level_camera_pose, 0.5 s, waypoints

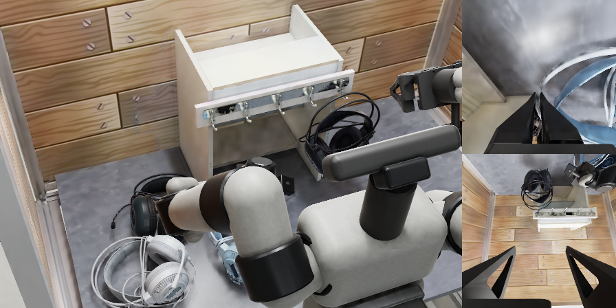R 341 697 874, -28 60 75, -94 -1 -34, 89. L 35 1158 998, -12 96 27, -1 27 -96, 8. Camera 1235, 0 71 71, 100 0 0
R585674469472560575406499466089 L509789499488596527499527404008

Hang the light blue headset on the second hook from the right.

L524747487495587549488548413000
